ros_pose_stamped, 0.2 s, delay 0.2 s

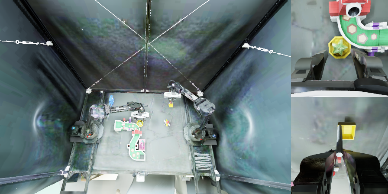R 272 -251 97, -32 1 -95, 1 -100 -2, 6. L 94 37 78, -25 1 -97, 2 100 0, 50. Camera -234 9 1226, 45 -1 -90, 2 -100 2
right_pose: {position: {x: 0.2716, y: -0.2508, z: 0.0975}, orientation: {x: -0.987, y: -0.007, z: 0.161, w: 0.007}}
right_gripper: {position: 0.0055}
left_pose: {position: {x: 0.0944, y: 0.0365, z: 0.0785}, orientation: {x: -0.008, y: -0.992, z: -0.003, w: 0.128}}
left_gripper: {position: 0.0498}

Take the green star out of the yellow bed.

right_pose: {position: {x: 0.2740, y: -0.2519, z: 0.0915}, orientation: {x: -0.987, y: 0.000, z: 0.158, w: 0.003}}
right_gripper: {position: 0.0000}
left_pose: {position: {x: 0.0929, y: 0.0357, z: 0.0795}, orientation: {x: -0.009, y: -0.992, z: -0.003, w: 0.127}}
left_gripper: {position: 0.0503}
